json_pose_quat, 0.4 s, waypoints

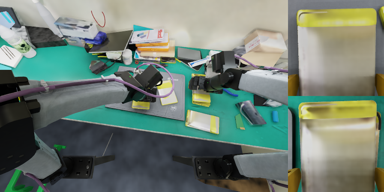R 357 -292 47, 40 -3 -91, -13 -99 -2, 84. L 312 10 49, 42 -9 -90, -11 -99 5, 84. Camera 58 1 552, 43 0 -90, 1 -100 0
{"right": {"position": [0.357, -0.292, 0.047], "rotation": [0.003, 0.976, -0.065, 0.206], "gripper": 0.084}, "left": {"position": [0.312, 0.010, 0.049], "rotation": [0.037, 0.974, -0.050, 0.218], "gripper": 0.084}}

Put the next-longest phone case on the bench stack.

{"right": {"position": [0.355, -0.302, 0.044], "rotation": [0.016, 0.974, -0.084, 0.211], "gripper": 0.072}, "left": {"position": [0.311, 0.013, 0.038], "rotation": [0.014, 0.976, -0.046, 0.213], "gripper": 0.072}}
